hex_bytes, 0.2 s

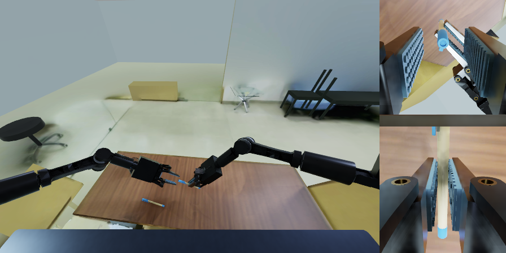R 4 668 341, -57 82 0, 0 1 100, 9. L -80 626 345, 82 57 0, 41 -58 70, 33. Base. Camera 820, 0 63 78, 100 1 0

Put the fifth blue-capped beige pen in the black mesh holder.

800800800800800800EAF7F97F98F38068007EAB87800800800
